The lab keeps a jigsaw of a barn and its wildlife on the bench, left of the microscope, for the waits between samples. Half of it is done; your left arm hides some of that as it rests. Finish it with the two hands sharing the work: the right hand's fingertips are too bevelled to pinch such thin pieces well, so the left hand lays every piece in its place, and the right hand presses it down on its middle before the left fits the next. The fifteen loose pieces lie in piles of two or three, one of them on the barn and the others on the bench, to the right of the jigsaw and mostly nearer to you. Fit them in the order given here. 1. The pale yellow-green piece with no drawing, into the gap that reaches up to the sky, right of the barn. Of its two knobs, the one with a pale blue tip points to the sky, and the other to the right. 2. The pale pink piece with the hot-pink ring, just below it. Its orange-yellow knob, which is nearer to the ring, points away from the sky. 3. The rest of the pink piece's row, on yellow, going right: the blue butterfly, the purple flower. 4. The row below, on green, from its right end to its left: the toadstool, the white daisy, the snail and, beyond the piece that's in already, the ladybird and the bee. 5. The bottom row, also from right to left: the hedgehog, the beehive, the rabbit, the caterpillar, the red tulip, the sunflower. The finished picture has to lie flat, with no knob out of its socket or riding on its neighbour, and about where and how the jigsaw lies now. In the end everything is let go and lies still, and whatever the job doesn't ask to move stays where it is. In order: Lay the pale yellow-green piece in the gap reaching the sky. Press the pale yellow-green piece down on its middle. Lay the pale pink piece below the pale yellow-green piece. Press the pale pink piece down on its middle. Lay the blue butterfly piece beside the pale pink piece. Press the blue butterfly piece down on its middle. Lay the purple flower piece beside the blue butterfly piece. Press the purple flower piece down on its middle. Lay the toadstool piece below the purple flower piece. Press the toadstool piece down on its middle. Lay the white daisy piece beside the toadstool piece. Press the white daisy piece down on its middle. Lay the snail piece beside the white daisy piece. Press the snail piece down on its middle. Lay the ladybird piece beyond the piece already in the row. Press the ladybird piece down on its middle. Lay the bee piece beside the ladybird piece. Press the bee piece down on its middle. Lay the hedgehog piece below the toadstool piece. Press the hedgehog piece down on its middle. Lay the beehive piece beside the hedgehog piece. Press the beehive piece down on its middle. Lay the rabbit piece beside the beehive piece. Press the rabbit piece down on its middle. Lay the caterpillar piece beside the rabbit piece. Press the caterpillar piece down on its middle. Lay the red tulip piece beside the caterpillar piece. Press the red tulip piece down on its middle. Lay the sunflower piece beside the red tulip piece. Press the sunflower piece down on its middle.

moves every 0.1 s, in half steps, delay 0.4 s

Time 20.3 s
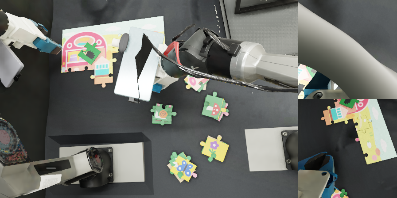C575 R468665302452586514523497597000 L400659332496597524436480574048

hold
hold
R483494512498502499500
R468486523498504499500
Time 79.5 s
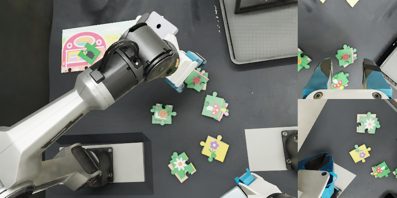C575 R524664235483598505439485578000 L498658299518596520572474564062

L532526396513594522500
L520526410510580519500
L512528427509566518500
L507532448502542517500
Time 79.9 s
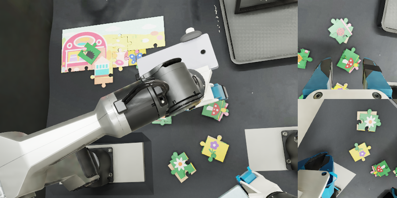C575 R525665236484598506439485578000 L507660283519597517596478516062

L502538463497524519500
L500536472496512517500
L498532475494510516500
L495524478494506513500
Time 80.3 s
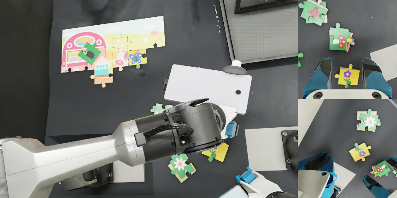C575 R525665236484598506439485578000 L511663268518598513595486473062

L495518481495506512500
L494514485497504510500
L495510488498504509500
L493508489499502507500
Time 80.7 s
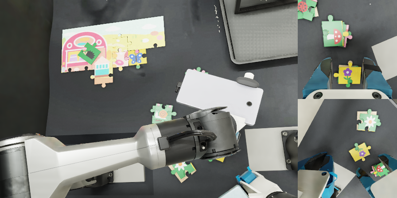C575 R525665236484598506439485578000 L512668265512599511594493465062

L492506491498502506500
L494504492
L492504494
L492506494
